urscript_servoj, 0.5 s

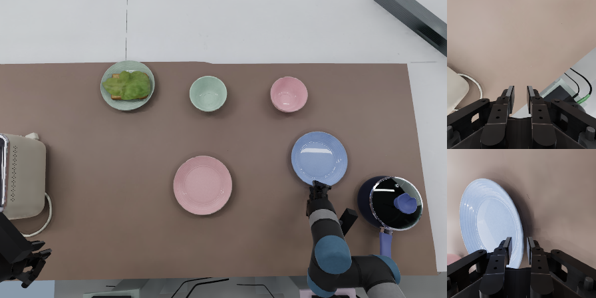R joints -179 -92 141 -174 -102 106, 464 -315 48, 58 -19 -79, -75 24 -61, 22. L joints -204 -117 117 -89 -91 18, 322 405 300, -3 -1 -100, -67 -74 3, 18. Camera 444 3 869, 18 -1 -98, 0 -100 1
servoj([-3.1155, -1.6121, 2.4530, -3.0382, -1.7791, 1.8418]) # right
rq_move(189) # right
servoj([-3.5662, -2.0393, 2.0408, -1.5491, -1.5926, 0.3117]) # left
rq_move(200) # left

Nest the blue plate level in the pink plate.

servoj([-3.1211, -1.5790, 2.4537, -3.0780, -1.7737, 1.8444]) # right
rq_move(190) # right
